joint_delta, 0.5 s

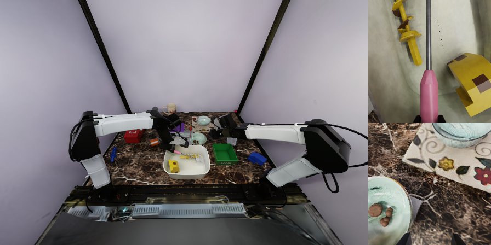R joints 36 83 48 -10 5 14, 328 -187 109, 62 32 -72, 35 -93 -11, 40. L joints -54 103 85 -62 10 48, 191 80 118, -5 -24 -97, -98 22 0, 16. Camera -170 14 643, 76 -1 -65, -1 -100 0

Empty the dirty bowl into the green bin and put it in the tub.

R496527498542415479501 L496529466556474495484
